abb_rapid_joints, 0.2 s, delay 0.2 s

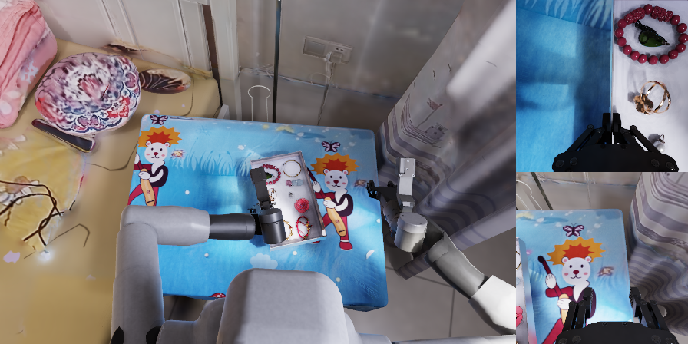R joints 42 78 -65 -121 98 17 -44, 469 -298 379, 75 0 -67, 0 -100 0, 46. L joints -63 17 103 -91 -123 -16 77, 436 41 229, 51 14 -85, 27 -96 1, 3. Camera 6 32 1410, 42 2 -91, 6 -100 1
T_ROB_R: MoveAbsJ [42.4,77.5,-65.3,-120.9,98.2,16.8,-44.2], vmax, fine, tool0;
T_ROB_R: g_MoveTo 45.6;
T_ROB_L: MoveAbsJ [-62.8,17.0,102.7,-91.0,-122.5,-16.4,76.6], vmax, fine, tool0;
T_ROB_L: g_MoveTo 3.0;

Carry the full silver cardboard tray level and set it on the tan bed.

T_ROB_R: g_MoveTo 46.4;
T_ROB_L: MoveAbsJ [-63.5,26.2,103.0,-95.7,-123.0,-18.2,75.8], vmax, fine, tool0;
T_ROB_L: g_MoveTo 0.0;
